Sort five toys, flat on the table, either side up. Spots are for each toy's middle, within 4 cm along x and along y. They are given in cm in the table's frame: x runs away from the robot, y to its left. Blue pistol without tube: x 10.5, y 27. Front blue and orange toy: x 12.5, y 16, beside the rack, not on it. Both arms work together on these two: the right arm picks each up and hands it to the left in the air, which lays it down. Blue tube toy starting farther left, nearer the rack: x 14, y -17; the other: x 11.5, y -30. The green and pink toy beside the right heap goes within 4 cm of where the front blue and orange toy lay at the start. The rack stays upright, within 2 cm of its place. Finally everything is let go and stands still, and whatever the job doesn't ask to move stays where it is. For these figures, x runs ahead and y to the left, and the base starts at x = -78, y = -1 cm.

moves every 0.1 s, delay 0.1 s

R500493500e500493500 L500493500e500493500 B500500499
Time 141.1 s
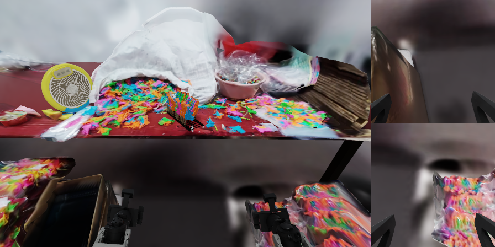C534 R588690362508563578599485501090e580656211 L441687366490561578599516500089e449656215 E500533

R501486499e499486500 L502485501e501486501
R501480500e499480500 L503479501e501480501
R500477500e500478500 L502477501e501478501
R500476500e500477500 L502477501e501477501
R500476500e500477500 L502477501e500477501
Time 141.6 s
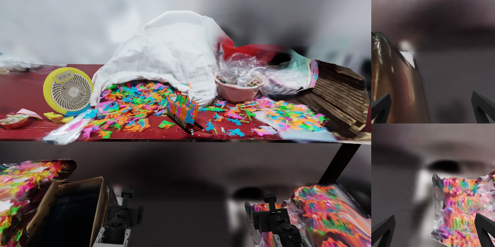C533 R581689363508563577599485501090e573655213 L433685367490561578599516500089e442655216 E500533

R500476500e500477500 L502477501e500477500
R500477500e499478500 L502477500e501478500
R500476500e499478500 L502477500e501478500
R500476500e500477500 L502478501e501477501
R501476500e500477500 L502477501e500477501
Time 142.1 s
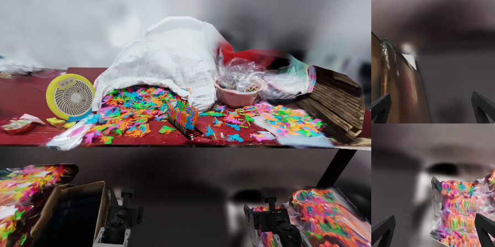C534 R588691362508563577599485501090e581658212 L441687366490561578599516500089e450657215 E500533

R501476500e500477500 L502476501e500477501
R500476500e499477500 L503477501e501477500
R500476500e499477500 L502477501e501477500
R500476500e500477500 L502477500e501477500
R501476500e500478500 L502477500e501478500
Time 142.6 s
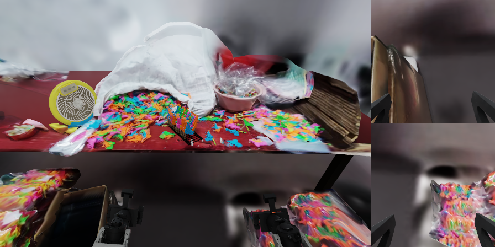C534 R586691363506563578599485503090e582657213 L439687364488561578599516502089e451657213 E500533

R501477500e500478500 L502477501e501478501
R500477500e500478500 L502477501e500478501
R500476500e500477500 L502477501e500477501
R500476500e499477500 L502477501e501477501
R500476500e499477500 L502477501e501477501
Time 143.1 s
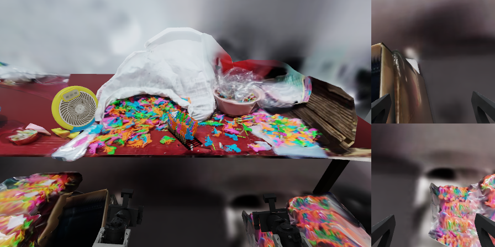C534 R584694356508563577599485502090e578661205 L437690359489561578599516501089e447660208 E500533

R500476500e500477500 L503477500e501477500
R501476500e500477500 L502477500e500477500
R501476500e500477500 L503477501e500477501
R500477500e500478500 L502477501e501478501
R500477500e499478500 L502476501e501478501
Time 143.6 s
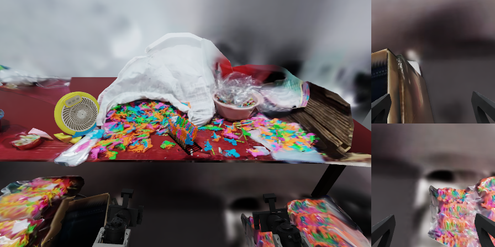C534 R587691362508563577599485501090e580657212 L440687366490561578599516500089e449657215 E500533

R500477500e499477500 L503477501e501477501
R500476500e500477500 L503477501e500477501
R501476499e500477500 L502477501e500477500
R501477500e500477500 L502477500e501478500
R500477500e499477500 L502477500e501478500
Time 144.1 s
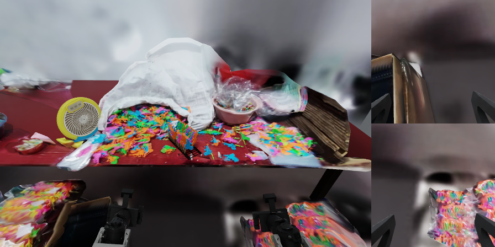C534 R587690363507563578599485503090e582657213 L440686365489561578599516502089e451657214 E500533

R500476500e500477500 L503477501e501477501
R501476500e500477500 L503477501e501477501
R500476500e500477500 L502477501e501477501
R500477500e499478500 L502477501e500478501
R500477500e499478500 L502477501e500478501
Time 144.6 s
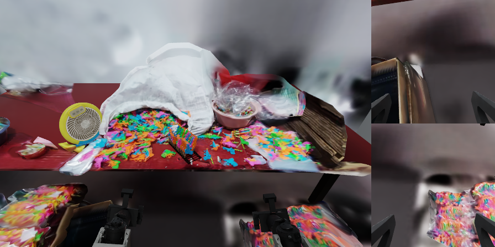C533 R587690362508563577599485502090e581657212 L440686365490561578599516501089e450657215 E500533

R500476500e500478500 L503477501e501478500
R501476500e500477500 L503477500e501477500
R500476500e500477500 L503477500e501477500
R500476500e499477500 L502477501e500477501
R500476500e499477500 L502477501e501477501
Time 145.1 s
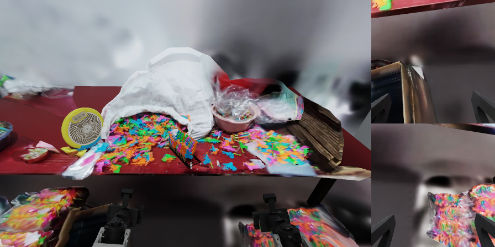C534 R586691362507563578599485502090e581657212 L439687365489561578599516501089e450657214 E500533

R500476500e500477500 L502477501e501477501
R501476500e500477500 L503477501e501477501
R501476500e500478500 L502477501e500478501
R500477500e500478500 L502477501e500478500
R500477500e500477500 L503477500e501477500
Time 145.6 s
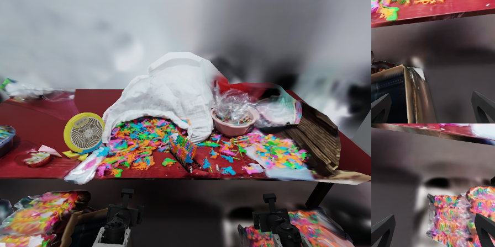C533 R584688362509563577599485501090e576654212 L437684367491561578599516500089e445654216 E500533

R500476500e499477500 L503477500e501477500
R500476500e499477500 L503477501e501477501
R500477500e500477500 L502477501e500477501
R501476500e500477500 L502477501e500477501
R501476500e500478500 L502477501e501478501
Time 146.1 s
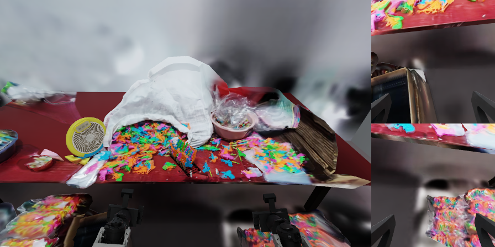C534 R589693361508563577599485502090e583660211 L442689364489561578599516501089e452660213 E500533

R500479500e499480500 L503479501e501480501
R500485500e499486500 L503486501e501487500
R501491500e500493500 L502492500e500493500
R501496500e500497500 L502496500e501497500
R500498500e500498500 L503498501e501498501
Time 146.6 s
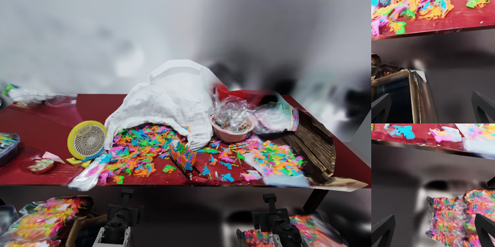C534 R587694361508563577599485502090e581660210 L439690364490561578599516501089e450660213 E500533

R500498500e500498500 L502498501e501498501
R501497500 L502498501
R500497500 L502498500
R500498500
R500498500
R500498500
R500498500
hold
R500498500
R500498500
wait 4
B505500500
B510500500
B515500499
B518500499
B520500500
B520500500
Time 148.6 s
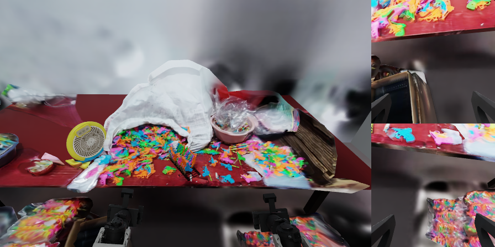C534 R583690364507563578599486502090e578657214 L436686367489561578599516501089e447657216 E500533

B520500500
B520500499
B520500499
B520500500
B520500500
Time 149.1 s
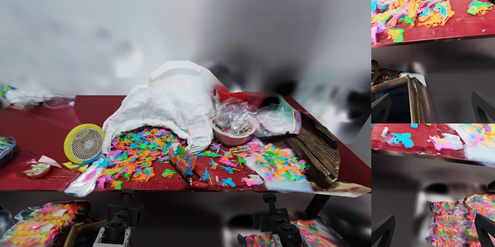C534 R583691363509563577599486500090e575658213 L436687368491561578599516499089e444657217 E500533

B520500500
B520500499
B520500499
B520500500
B520501500
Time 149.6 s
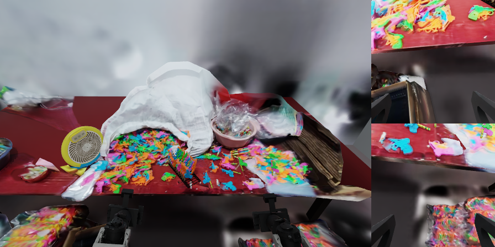C535 R591693361507563578599486502090e585660211 L444689364489561578599516501089e454660213 E500533

B520501500
B520501499
B520501499
B520501500
B520501500
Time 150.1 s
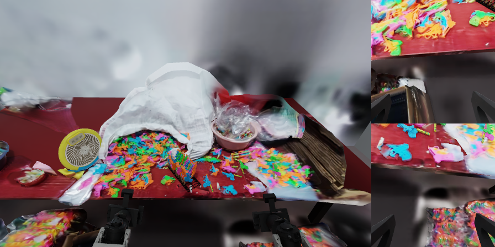C534 R584689360507563578599486502090e578656210 L437685363489561578599516501089e447656212 E500533

B520501500
B520501499
B520501499
B520501500
B520501500
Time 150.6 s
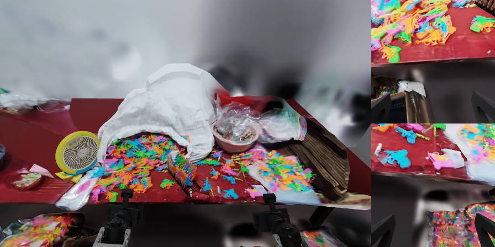C533 R588689362509563577599486500090e580655212 L441685367491561578599516499089e449655217 E500533

B520501500
B520501499
B520501499
B520501500
B520501500
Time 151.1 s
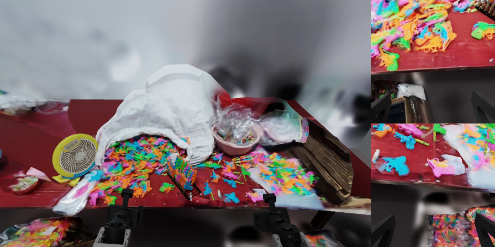C534 R587692364507563578599486503090e582659213 L440688365489561578599516502089e451658215 E500533

B520501500
B520501499
B520501499
B520501499
B520501500
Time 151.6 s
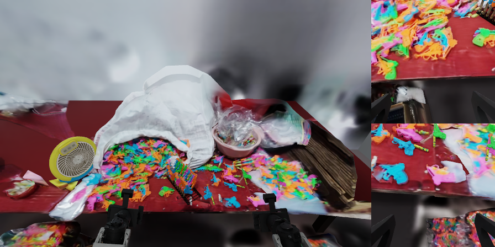C534 R585690364508563578599486502090e579657213 L438686367490561578599516501089e448656216 E500533

B520501500
B520501500
B520501500
B520501499
B520501499
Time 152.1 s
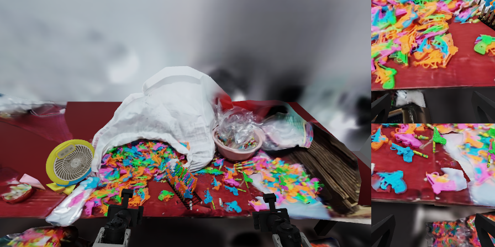C534 R583693358508563577599486501090e576660207 L436689362490561578599516500089e445660211 E500533

B519501500
B519501500
B520501500
B520501499
B520501499
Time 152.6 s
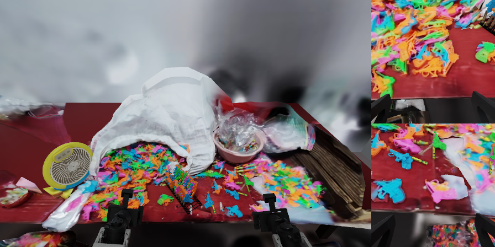C534 R590690362508563578599486502090e584657212 L443686366490561578599516501089e453657215 E500533

B520501500
B520501500
B520501499
B520501500
B520501500
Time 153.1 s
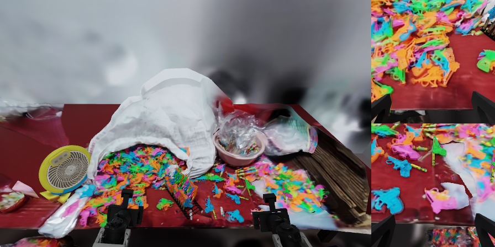C534 R587691365508563578599486502090e581657214 L440687368490561578599516501089e450657217 E500533

B520501500
B520501499
B520501499
B520501499
B520501500
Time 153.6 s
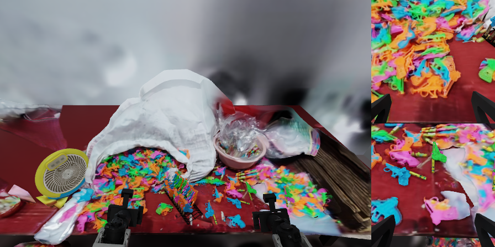C534 R588689361508563577599486501090e580656210 L440686365491561578599516500089e449656214 E500533

B520501500
B520501499
B520501499
B520501500
B520501500
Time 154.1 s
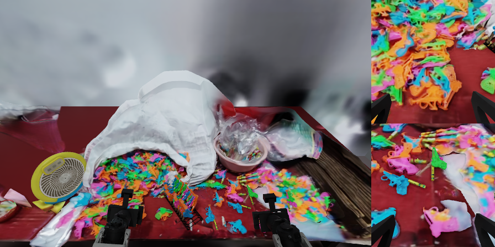C533 R587690363508563578599486502090e580656213 L439686367490561578599516500089e449656216 E500533

B520501500
B520501499
B520501499
B520501500
B520501500
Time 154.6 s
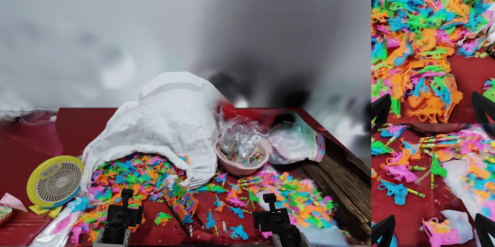C534 R583690364507563578599486502090e578656213 L436686366489561578599516501089e447656215 E500533

B520501500
B520501499
B520501499
B520501500
B520501500
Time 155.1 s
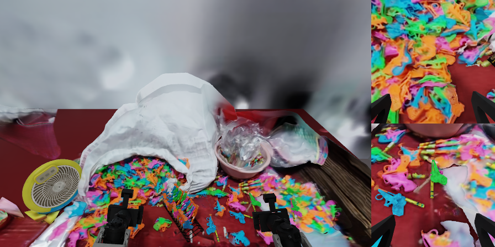C533 R587691363508563578599486502090e581657213 L440687367490561578599516501089e450657216 E500533

B520501500
B520501500
B520501499
B519501499
B519501500
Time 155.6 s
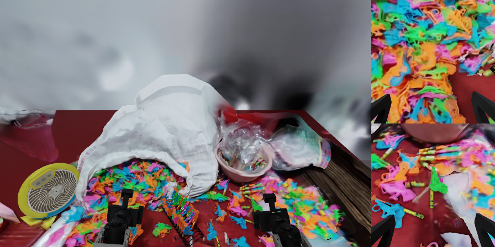C533 R585693364508563577599486501090e578659214 L438689368490561578599516500089e447659217 E500533

B519501500
B520501500
B520501499
B520501499
B520501500
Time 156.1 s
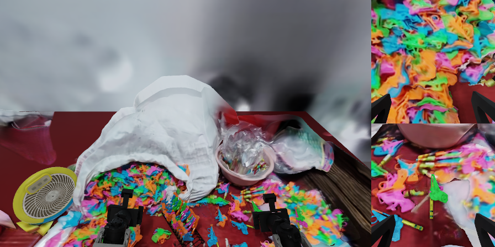C534 R586690362508563578599486502090e579657211 L438687365490561578599516500089e448657215 E500533

B520501500
B520501500
B520501499
B520501499
B520501500
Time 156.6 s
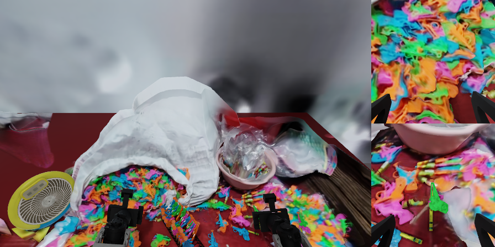C533 R585691364507563578599486502090e579657214 L438687367490561578599516501089e448657216 E500533

B520501500
B520501499
B520500499
B520500500
B520500500
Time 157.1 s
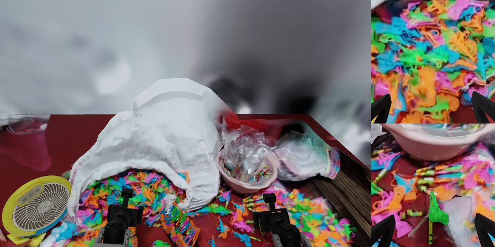C534 R588697361507563578599486503090e584663210 L441693362489561578599516502089e453663211 E500533

B520500499
B520500500
B520500500
B520500500
B520500499
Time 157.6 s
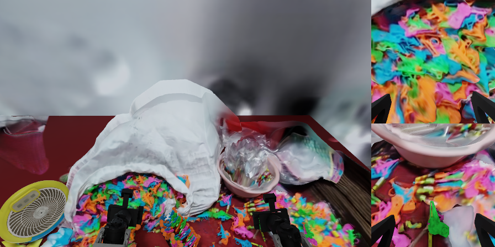C534 R587692360508563578599486502090e580658210 L440688364490561578599516501089e450658213 E500533

B520500499
B520500499
B520500500
B520500500
B520500500
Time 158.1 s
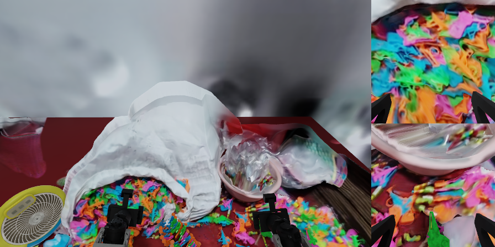C534 R587692363507563578599486503090e582659212 L440688365489561578599516502089e451658214 E500533

B520500500
B520500499
B520500499
B520500500
B520500500
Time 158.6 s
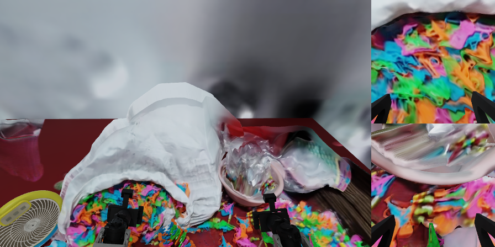C533 R585689364508563578599486502090e579655213 L437685367490561578599516501089e448655216 E500533

B520500500
B520500499
B520500499
B515500500
B510500500
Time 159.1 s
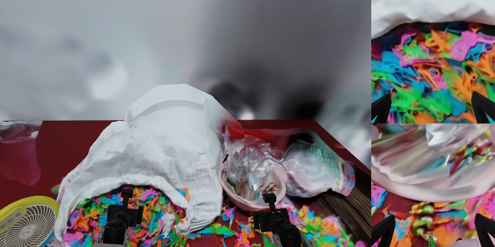C534 R585693363507563578599486503090e580660212 L438689365489561578599516502089e449659214 E500533

B505500500
hold
hold
E500664
E500664
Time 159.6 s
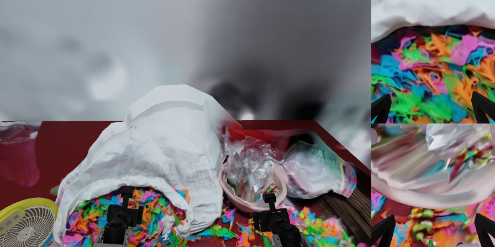C534 R585693362507563578599486503090e580660212 L438689364489561578599516502089e449659213 E500533

E500618
E500544
E500507
hold
hold
